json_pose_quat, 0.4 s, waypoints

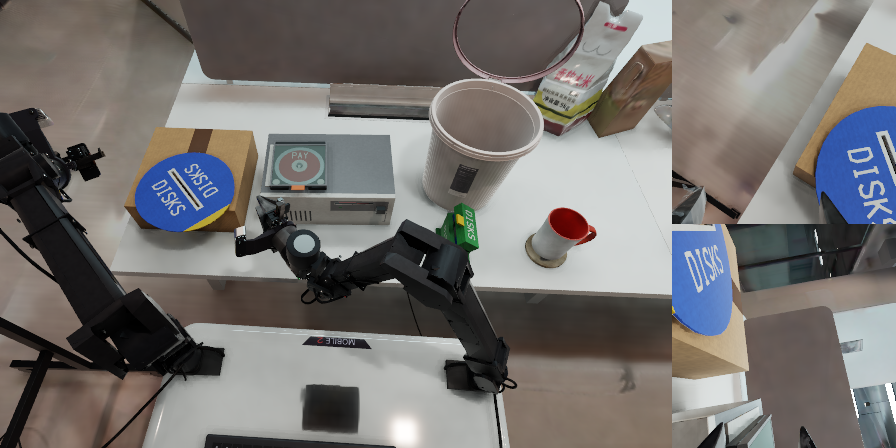R 297 183 164, 75 66 5, 12 -20 97, 29. L 255 511 306, 64 38 -67, 51 -86 0, 57. Camera -186 -9 864, 54 3 -84, 6 -100 1
{"right": {"position": [0.297, 0.183, 0.164], "rotation": [0.220, 0.354, 0.593, 0.689], "gripper": 0.029}, "left": {"position": [0.255, 0.511, 0.306], "rotation": [0.109, -0.881, -0.244, -0.391], "gripper": 0.057}}

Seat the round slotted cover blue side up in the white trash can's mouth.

{"right": {"position": [0.260, 0.281, 0.108], "rotation": [0.284, 0.282, 0.649, 0.647], "gripper": 0.030}, "left": {"gripper": 0.056}}
